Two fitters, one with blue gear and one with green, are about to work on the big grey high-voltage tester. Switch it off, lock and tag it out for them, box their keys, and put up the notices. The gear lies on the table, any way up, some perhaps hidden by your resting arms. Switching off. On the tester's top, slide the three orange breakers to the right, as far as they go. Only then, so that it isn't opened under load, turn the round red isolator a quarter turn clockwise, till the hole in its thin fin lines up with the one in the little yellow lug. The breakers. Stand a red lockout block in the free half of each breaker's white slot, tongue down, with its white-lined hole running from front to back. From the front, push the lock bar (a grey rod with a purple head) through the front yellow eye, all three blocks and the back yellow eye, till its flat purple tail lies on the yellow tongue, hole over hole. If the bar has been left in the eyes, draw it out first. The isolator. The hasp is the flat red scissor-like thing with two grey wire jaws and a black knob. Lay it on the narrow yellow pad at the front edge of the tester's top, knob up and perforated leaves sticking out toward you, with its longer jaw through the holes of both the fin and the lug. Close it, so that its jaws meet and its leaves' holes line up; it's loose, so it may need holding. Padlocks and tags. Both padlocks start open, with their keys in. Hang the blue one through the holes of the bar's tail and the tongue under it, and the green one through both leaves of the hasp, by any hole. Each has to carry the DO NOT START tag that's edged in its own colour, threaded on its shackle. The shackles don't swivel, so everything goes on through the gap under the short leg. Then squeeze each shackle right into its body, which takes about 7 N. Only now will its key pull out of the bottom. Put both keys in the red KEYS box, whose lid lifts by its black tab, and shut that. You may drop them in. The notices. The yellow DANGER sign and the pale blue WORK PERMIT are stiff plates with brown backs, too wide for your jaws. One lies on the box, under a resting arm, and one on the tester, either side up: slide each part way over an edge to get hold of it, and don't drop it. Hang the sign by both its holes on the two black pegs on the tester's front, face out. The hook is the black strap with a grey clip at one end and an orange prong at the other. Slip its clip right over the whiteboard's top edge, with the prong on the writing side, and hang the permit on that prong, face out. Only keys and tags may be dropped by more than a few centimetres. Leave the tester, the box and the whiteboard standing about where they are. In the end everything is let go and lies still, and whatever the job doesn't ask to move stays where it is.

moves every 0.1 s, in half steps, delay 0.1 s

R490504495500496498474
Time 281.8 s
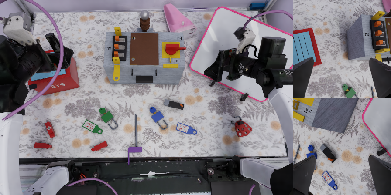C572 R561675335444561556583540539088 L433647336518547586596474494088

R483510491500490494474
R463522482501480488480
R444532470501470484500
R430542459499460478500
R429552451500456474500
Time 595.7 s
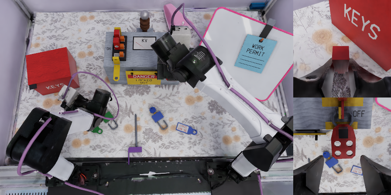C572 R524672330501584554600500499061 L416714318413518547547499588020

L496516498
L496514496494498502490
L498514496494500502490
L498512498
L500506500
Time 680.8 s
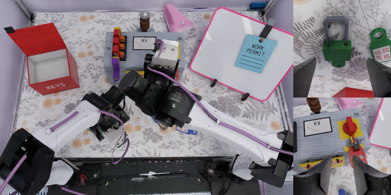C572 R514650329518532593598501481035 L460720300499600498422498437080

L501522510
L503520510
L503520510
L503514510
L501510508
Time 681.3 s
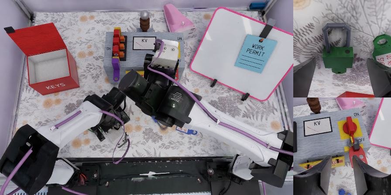C572 R514650329518532593598501481035 L460723300499600498422498437080

L501504508
L502504506
L502504506
L502502506
L500502506
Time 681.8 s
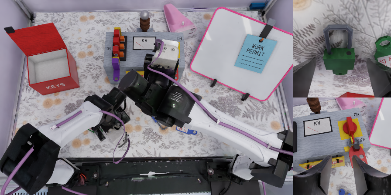C572 R514650329518532593598501481035 L461724301499600499422499437080

L500502504
hold
hold
hold
hold
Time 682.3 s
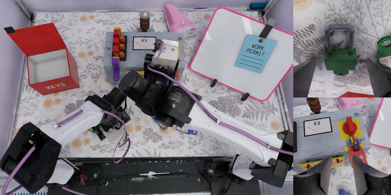C572 R514650329518532593598501481035 L461724301499600500422499438080

L500498500500500498460
L500498500500500498460
L500498500500500498461
L500498500500500498489
L500500500500500498490
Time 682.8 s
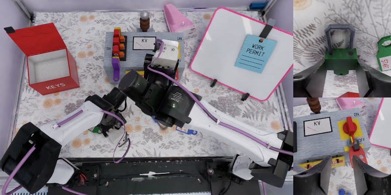C572 R514650329518532593598501481035 L461724302499600500422499438042

L500498500500500498490
L500480500
L500462498
L502438498
L504414502
L503400514504498496490
L497398518504494496490
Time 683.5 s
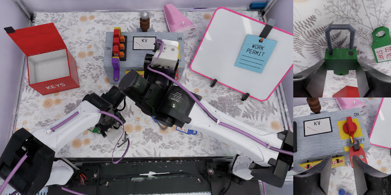C572 R514650329518532593598501481035 L461716302499600501422500437041

L480408527504486496490
L468414538508480495490
L461416550510474493490
L472436536510482493490
L471434538512482493490
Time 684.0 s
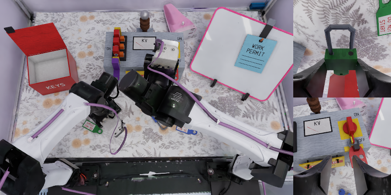C572 R514650329518532593598501481035 L456702310502600506430506429041

L465434540514482493490
L457422551519476491490
L465430546519480491490
R492504499498498498536 L463428542519482491490
R486510499496494498536 L460426537518480493490
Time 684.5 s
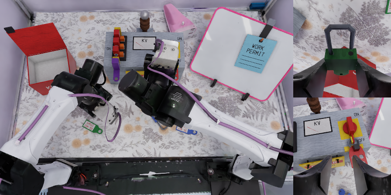C572 R514650329518532593598501481040 L449695316504599513439512422041

R478514499494492498527 L449416543521476491490
R480516497494492496500 L460426537518482493490
R466522496492486495500 L456426531520482493490
R454528493488480493500 L454426525520482493490
R443532490486476493500 L442416528522478493490
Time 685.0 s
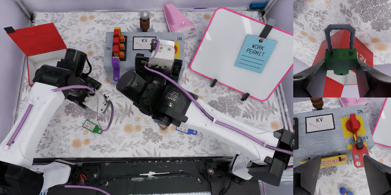C572 R511653329515535592599499485071 L439685322503598521451520415041

R448528491488478495500 L452422527520482495490
R443530488486476495500 L454420523522482495490
R439532486486474495500 L453422517520482495490
R429536483484470493500 L439416516522478495490
R439534484488474493500 L449422517522482497490
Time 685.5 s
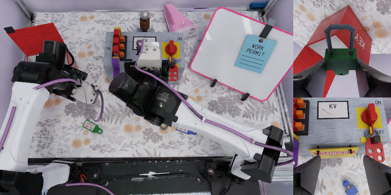C572 R501660327504543590600495498071 L428675325501595530464528411041

R439534482486472493500 L451420511522484497490
R437534482486470495500 L450420505522484497490
R429536479486468495500 L438410504526478500490
R439530482488472497500 L448420505524482500490
R437532478488470495500 L452420499524484502490
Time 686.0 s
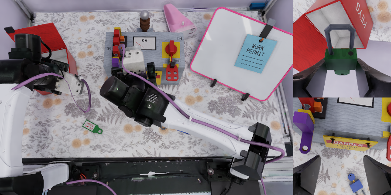C572 R491667324493551586599491513071 L417664326496592539477537410041

R435532476488470497500 L448420497524482502490
R428534473488466497500 L434410492526478502490
R437528476490472497500 L446418495524482502490
R434534472488468497500 L452418491524484504490
R428534467488464497500 L457422487522486503490
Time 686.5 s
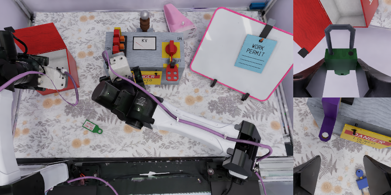C572 R483674320484558580596489527071 L407656325491589545487544411041

R428532467488464497500 L457426487522486503490
R422540459488460497500 L461430487522486503490
R419544455486458497500 L475440490520492503490
R428538459488462499500 L484448495516496503490
R425538455488460499500 L490454499516498503490
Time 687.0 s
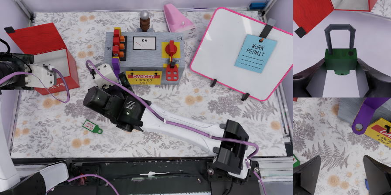C572 R471683314471567569587489548071 L400649322485586549494548413041

R423540451488458501500 L496458504514500503490
R427534455490460501500 L500464504514500503490
R425538447490456501500 L500464504514500503490
R425538445490454501500 L500464506514500503490
R431532449490458503500 L500464506514500503490
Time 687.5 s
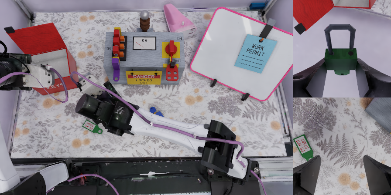C572 R461692306460573555575492565071 L399648322485586549495549413041

R429536445490456503500 L500466506512500503490
R429538443490456503500 L500474506510502503490
R433536446492458505500 L500484506506500500490
R437538452492462505500 L500496506
R444536460494468506500 L500500506
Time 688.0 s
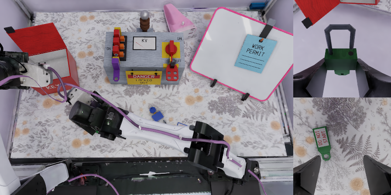C572 R452701297451577540559496580071 L399643322484583554494553416041

R450528471495472508500 L498502506
R455522477497476508500 L498504504
R461516479499480508500 L498504504
R465508484499484508500 L498504502
R469504488501488508500 L498504502
